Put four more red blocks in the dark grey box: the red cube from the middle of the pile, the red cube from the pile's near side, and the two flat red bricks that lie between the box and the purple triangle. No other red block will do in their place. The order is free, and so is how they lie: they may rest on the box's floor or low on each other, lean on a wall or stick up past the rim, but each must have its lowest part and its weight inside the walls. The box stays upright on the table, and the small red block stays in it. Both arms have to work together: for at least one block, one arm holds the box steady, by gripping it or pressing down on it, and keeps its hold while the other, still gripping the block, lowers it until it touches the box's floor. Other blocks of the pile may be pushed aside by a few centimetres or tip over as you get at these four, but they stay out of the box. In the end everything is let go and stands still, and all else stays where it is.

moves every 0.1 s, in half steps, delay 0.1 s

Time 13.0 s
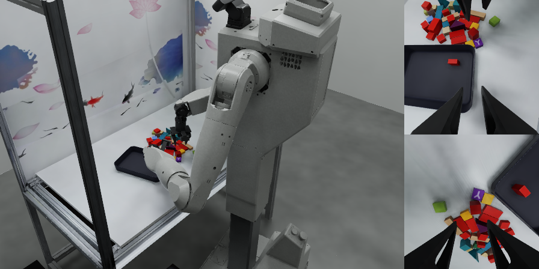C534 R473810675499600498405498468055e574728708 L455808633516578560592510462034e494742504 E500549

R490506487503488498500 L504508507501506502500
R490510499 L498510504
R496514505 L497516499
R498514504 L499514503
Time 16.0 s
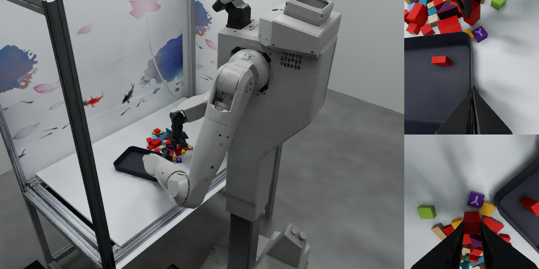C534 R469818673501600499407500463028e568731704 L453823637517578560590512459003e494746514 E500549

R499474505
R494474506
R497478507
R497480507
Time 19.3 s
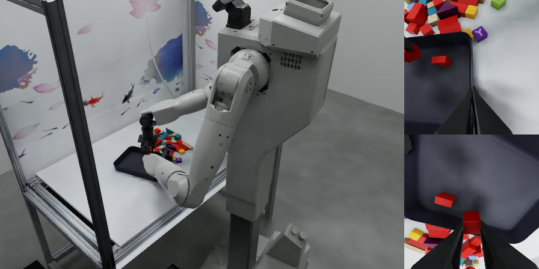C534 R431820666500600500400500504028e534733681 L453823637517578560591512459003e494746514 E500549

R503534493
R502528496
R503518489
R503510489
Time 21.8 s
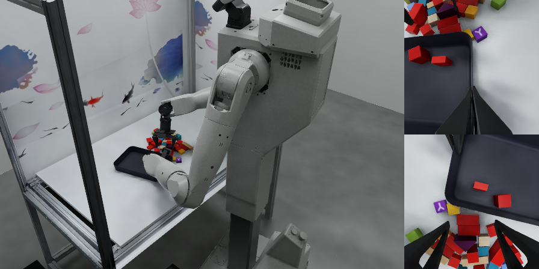C534 R453814673495594467401500516082e560737694 L453823637517578560590512459003e494746514 E500549

R509506504
R501510502
R499514498
R500516500
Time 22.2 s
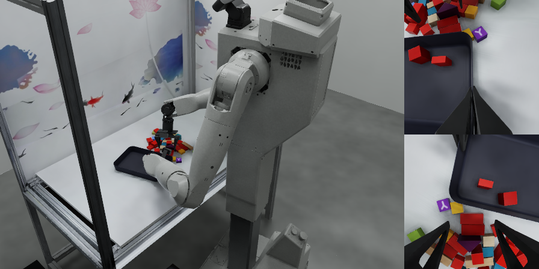C534 R454816675495594466401500516082e562737694 L453823637517578560590512459003e494746514 E500549

R498514497
R499512494
R500508496
hold
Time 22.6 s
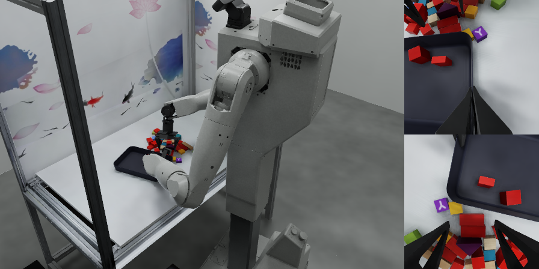C534 R454818674495594466401500516082e561737693 L453823637517578560590512459003e494746514 E500549

hold
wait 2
R498500501512500497500
R499500505526500496500
R496496505533500496500
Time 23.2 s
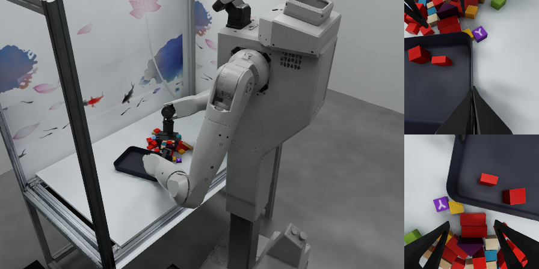C534 R455820675497597474401501517082e561737693 L453823637517578560590512459003e494746514 E500549

R491490505531500497500
R489500509522500498500
R490512506512500500500
R493524504
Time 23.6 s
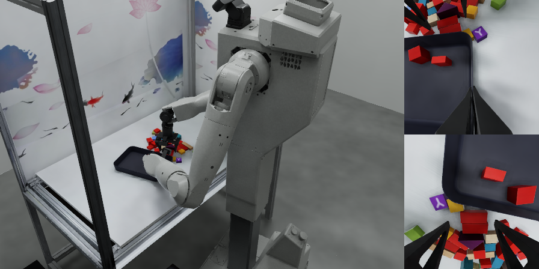C534 R454821675498599489401500516082e559737693 L453823637517578560590512459003e494746514 E500549

R499530505
R498526504
R498520501
R499516498
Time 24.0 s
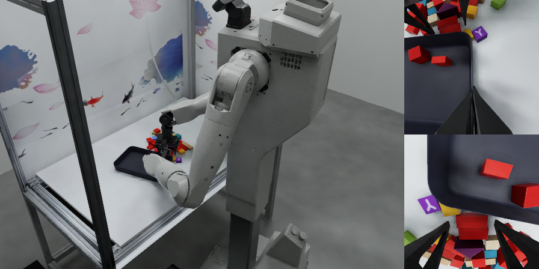C534 R454826676498599490401500517082e558738691 L453823637517578560590512459003e494746514 E500549

R499512498
R500508500502500499466
R501502502502500499466
R500500500500500500479
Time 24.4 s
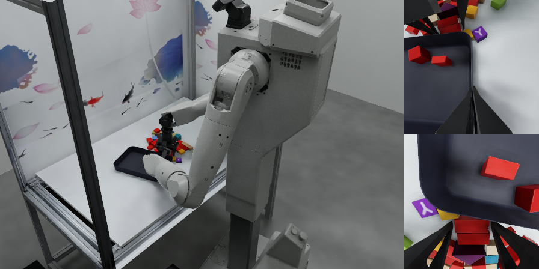C534 R454827676499600491401500517059e557738690 L453823637517578560590512459003e494746514 E500549

R498500501500500500491
R499500503500500500491
R499500503500502500491
R498472501
R500446500
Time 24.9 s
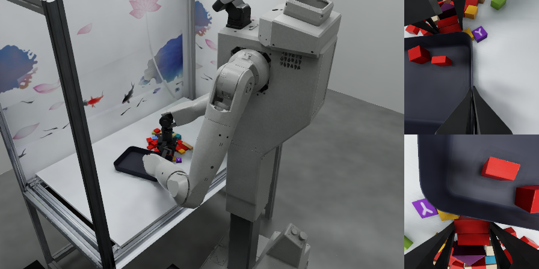C534 R454827675499600490401501517059e558738691 L453823637517578560590512459003e494746514 E500549

R498426501
R496424505
R496452509
R495480510
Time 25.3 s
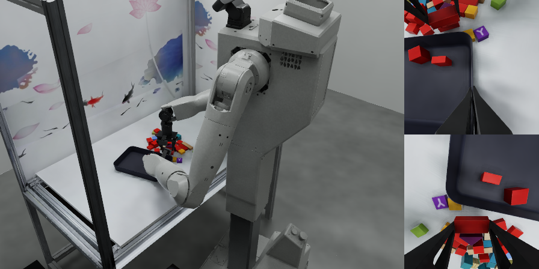C534 R454814674499599490401500516059e559736694 L453823637517578560590512459003e494746514 E500549

R499498505
hold
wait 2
R479498480500504500490
R457498461500508500490
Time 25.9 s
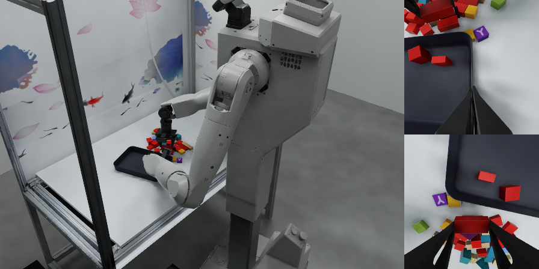C534 R454814675499600491402500518059e558736694 L453823637517578560590512459003e494746514 E500549

R461496463
R450490449499504503490
R446492451501506502490
R441494449501510502490
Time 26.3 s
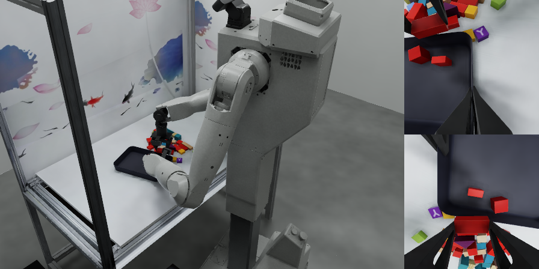C534 R445815666499600491403501525059e550737687 L453823637517578560590512459003e494746514 E500549

R436492441501510502490
R433492436499508503490
R433490436499508503490
R436496441500510500490
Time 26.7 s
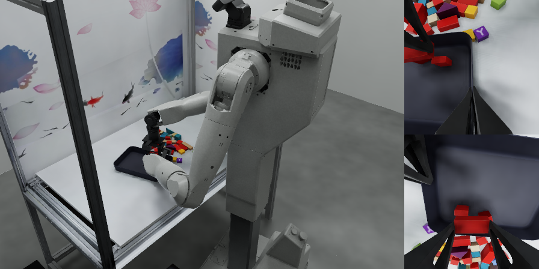C534 R435814656498600491405501530059e541737679 L453823637517578560590512459003e494746514 E500549

R438502444500510500490
R438504444501510502490
R455528457
R472554473
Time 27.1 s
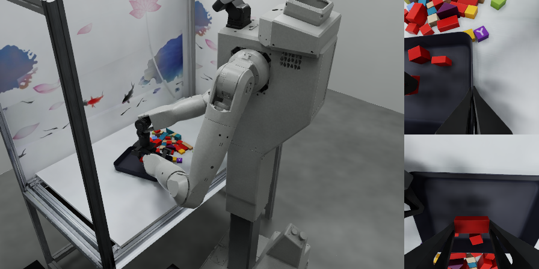C534 R424818646496600492407500537059e531736668 L453823637517578560590512459003e494746514 E500549

R488550488
R498540497
R497532499
R499522498
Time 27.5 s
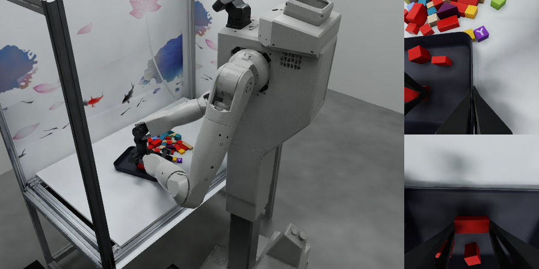C534 R423826647497600493407500537058e527736663 L453823637517578560590512459003e494746514 E500549

R498510492
R498502492498498501520
R500502496498500501520
R501502497500500500516
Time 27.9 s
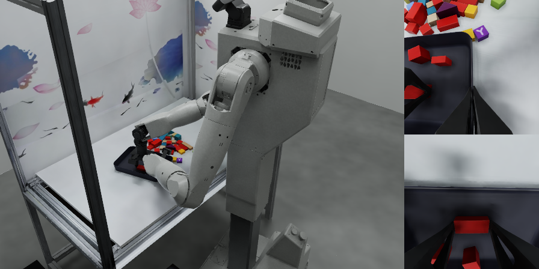C534 R423827646497600492407500537076e526736662 L453823637517578560590512459003e494746514 E500549

hold
hold
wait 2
R501474497
R501446497
